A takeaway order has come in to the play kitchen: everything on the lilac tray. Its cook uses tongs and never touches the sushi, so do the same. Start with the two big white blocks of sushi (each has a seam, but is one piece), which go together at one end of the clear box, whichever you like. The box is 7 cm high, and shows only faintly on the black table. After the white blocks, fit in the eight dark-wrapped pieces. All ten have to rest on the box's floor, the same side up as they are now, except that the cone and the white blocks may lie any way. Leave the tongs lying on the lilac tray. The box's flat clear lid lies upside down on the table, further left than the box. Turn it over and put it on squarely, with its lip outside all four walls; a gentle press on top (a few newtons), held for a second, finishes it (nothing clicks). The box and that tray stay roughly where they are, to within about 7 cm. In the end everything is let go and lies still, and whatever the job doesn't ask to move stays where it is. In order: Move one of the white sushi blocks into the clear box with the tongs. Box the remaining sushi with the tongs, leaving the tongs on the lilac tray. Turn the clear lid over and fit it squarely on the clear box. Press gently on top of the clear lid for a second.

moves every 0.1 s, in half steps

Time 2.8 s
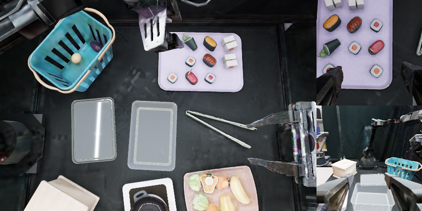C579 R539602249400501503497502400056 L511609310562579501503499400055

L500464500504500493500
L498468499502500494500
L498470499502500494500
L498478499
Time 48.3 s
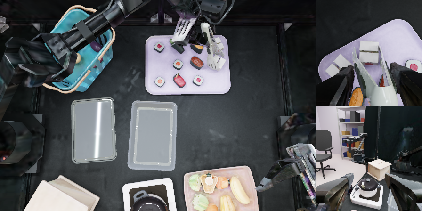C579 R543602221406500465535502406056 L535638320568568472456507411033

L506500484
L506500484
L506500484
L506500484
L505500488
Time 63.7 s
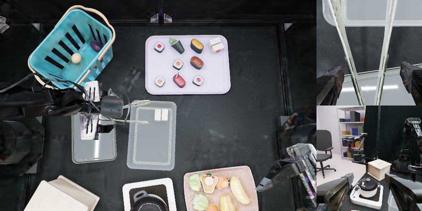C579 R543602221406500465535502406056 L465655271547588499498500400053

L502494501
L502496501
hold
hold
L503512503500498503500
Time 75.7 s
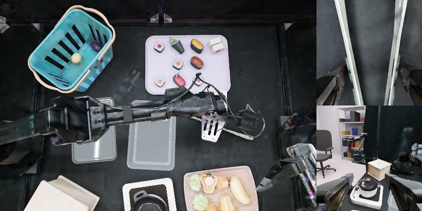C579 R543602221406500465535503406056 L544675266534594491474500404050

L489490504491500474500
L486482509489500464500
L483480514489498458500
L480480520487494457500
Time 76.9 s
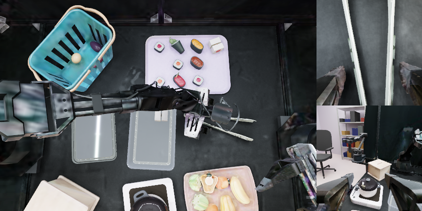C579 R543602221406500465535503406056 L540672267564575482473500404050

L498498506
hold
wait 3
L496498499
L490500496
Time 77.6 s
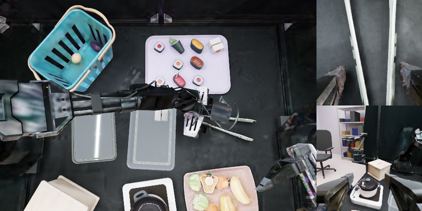C579 R543602221406500465535503406056 L540672267564575482473500404050

L493502496500498500480
L497500497498498499480
L500502497498500499488
L498502496
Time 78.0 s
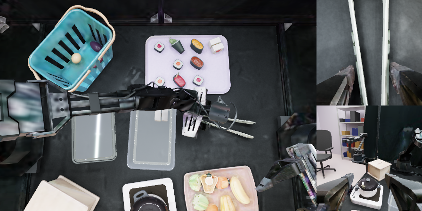C579 R543602221406500465535503406056 L539671267564575482473500404033

hold
hold
L501482498498500496500
L501460498496500489500
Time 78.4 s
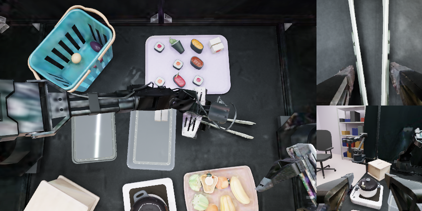C579 R543602221406500465535503406056 L539670267565574481472500404033

L503436500493500475500
L506420502489498464500
L505422504484494457500
L502426504481494454500
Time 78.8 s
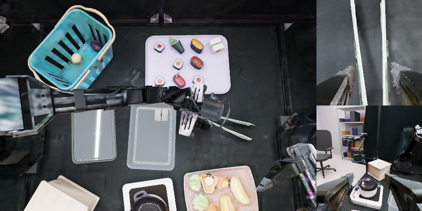C579 R543602221406500465535503406056 L539660267576561478470503405032

L499428504480494456500
L496426505477494456500
L489432506485494484500
L481438507494496510500
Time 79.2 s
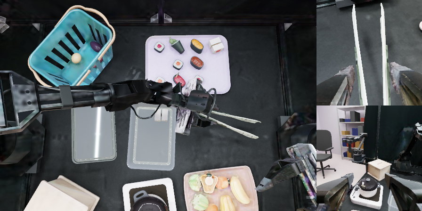C579 R543602221406500465535503406056 L538649267588541475472501404032

L476448506506498529500
L478460507514502533500
L488470508516504524500
L486470507519506527500
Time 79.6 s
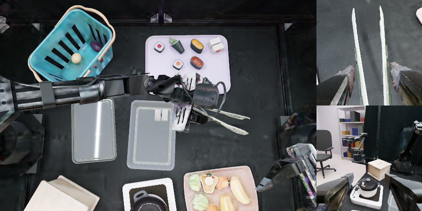C579 R543602221406500465535503406056 L533642269578559478476496403032

L482470505518506534500
L478468507520506538500
L476470506520508541500
L477470502518506543500
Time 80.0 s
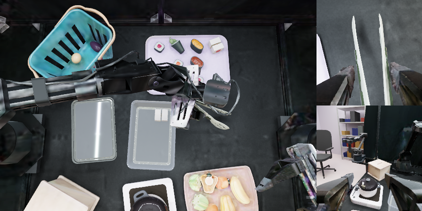C579 R543602221406500465535503406056 L528639271563576482476497403032

L479474500518504543500
L493458502514488536500
L506444502509472529500
L529444509505458515500
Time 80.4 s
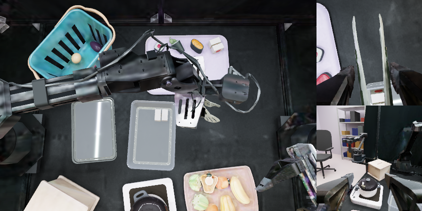C579 R543602221406500465535503406056 L526628274545589494488499401032

L546454517503452508500
L548472518503460503500
L539482513502470501500
L526496504502486501500
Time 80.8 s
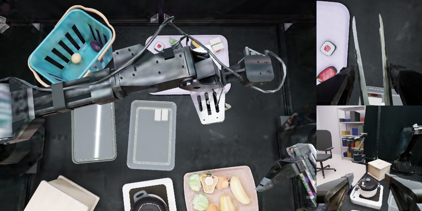C579 R543602221406500465535503406056 L531621277544590505511499401032

L518504495
L511510491
L512512489
L509512489
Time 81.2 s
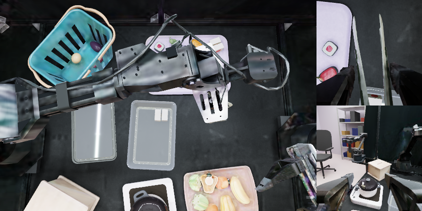C579 R543602221406500465535503406056 L532620278544590506514500401032

L509512489
L509510489
L507504495
hold
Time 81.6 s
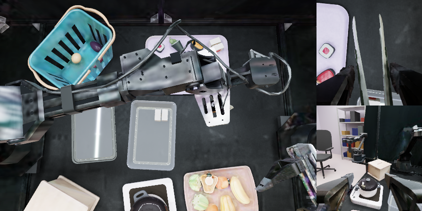C579 R543602221406500465535503406056 L533621277544590506513500401032

hold
hold
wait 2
L489520498501500508500
L479540497498500517500
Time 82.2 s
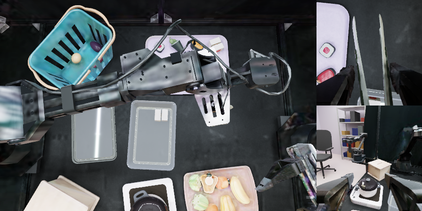C579 R543602221406500465535503406056 L533622277542590506513500401032

L463568497498498530500
L454592495495498539500
L461582493495500533500
L471564493497500524500
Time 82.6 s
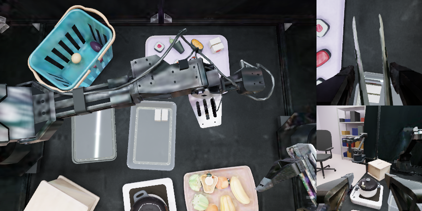C579 R543602221406500465535503406056 L527633276527596504514501401032

L481548494498500514500
L488544495498502511500
L501532496500502500500
L510522498501500493500
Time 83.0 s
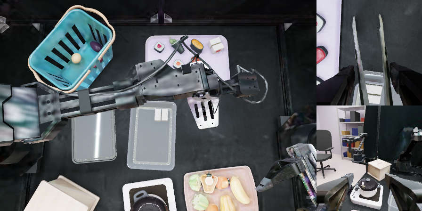C579 R543602221406500465535503406056 L526639276523597504514501401032

L518508500502500483500
L523494501503500476500
L526494501502502473500
L526492501504502474500
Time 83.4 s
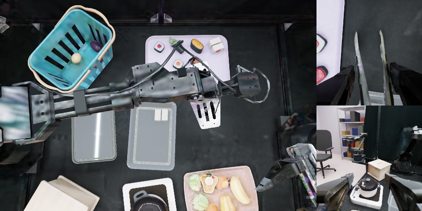C579 R543602221406500465535503406056 L532640277537593506514501401032

L517482502503500481500
L506476500501500490500
L498446499
L497418497
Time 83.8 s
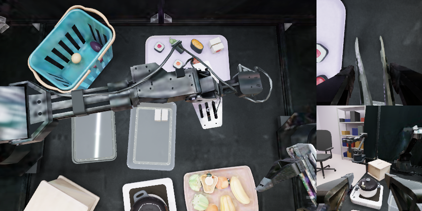C579 R543602221406500465535503406056 L534639277541591506514500401032

L498406499
L498414499
L498442499
L498468499
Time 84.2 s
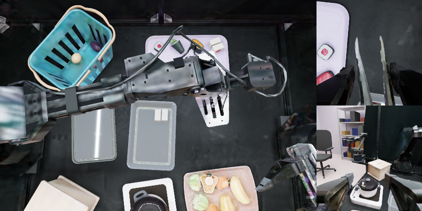C579 R543602221406500465535503406056 L534626277543590506514501401032

L498488499
L500490500
L500492500
L500494500
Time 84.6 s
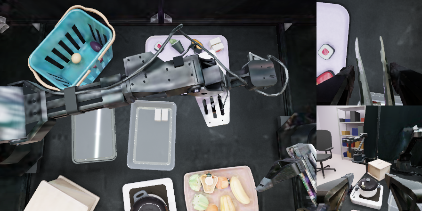C579 R543602221406500465535503406056 L534625277543590506514500401032

hold
hold
L498498499501500498493
L500498500501500498493
L498500499500500500495
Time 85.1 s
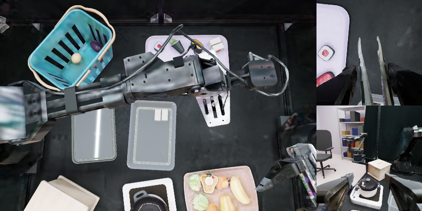C579 R543602221406500465535503406056 L534625277544590507514500401028

L497498497
L496498499500502500505
L496498499500502500505
hold
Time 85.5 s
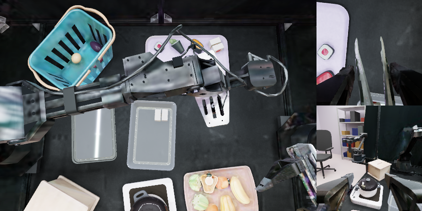C579 R543602221406500465535503406056 L534625277543590506514500401033

hold
L498498520501498498500
L498502538501496496500
L494504577504490490500
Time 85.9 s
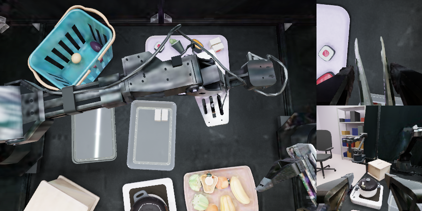C579 R543602221406500465535503406056 L534625278545589507514501401033

L489506610503484487500
L486504634503482484500
L485508641503482484500
L486508637505482483500
